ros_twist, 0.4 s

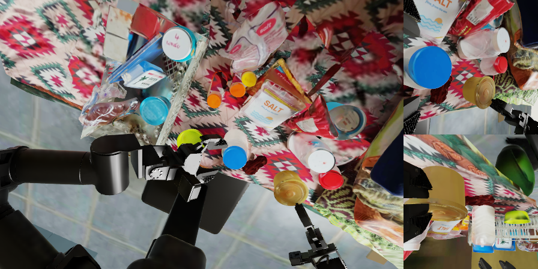R 203 -356 85, 53 78 -34, 19 27 94, 8. L 315 -5 195, 7 -76 -64, -100 -9 0, 82. Camera 610 91 797, -39 0 -92, 37 -91 -16

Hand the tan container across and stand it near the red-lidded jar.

right_twist: {linear: {x: -0.001, y: 0.001, z: -0.013}, angular: {x: -0.01, y: 0.01, z: 0.00}}
right_gripper: {position: 0.028}
left_twist: {linear: {x: 0.000, y: 0.000, z: 0.000}, angular: {x: 0.00, y: 0.00, z: 0.00}}
left_gripper: {position: 0.082}
